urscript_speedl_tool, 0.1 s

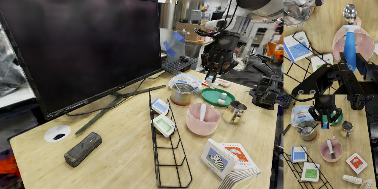R 289 230 509, -16 97 -15, 71 1 -70, 23. Camera 439, 2 53 85, 100 -3 0

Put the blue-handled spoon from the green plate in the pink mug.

speedl(in_tool([-0.148, 0.023, 0.032, -0.04, -0.41, -0.24]), a=5)
rq_move(255)
